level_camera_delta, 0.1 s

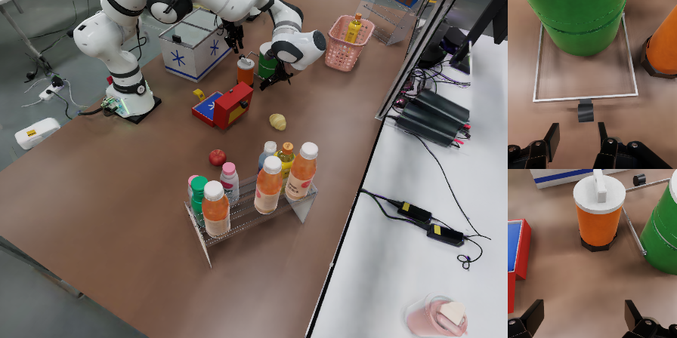R 104 770 1027, -40 83 39, 71 1 71, 87. L -36 791 1338, 32 94 -12, -45 3 -89, 46. Camera 877, 4 81 59, 100 -5 0

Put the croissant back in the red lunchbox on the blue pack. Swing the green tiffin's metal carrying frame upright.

R504486460482507487501 L500488491496497499499
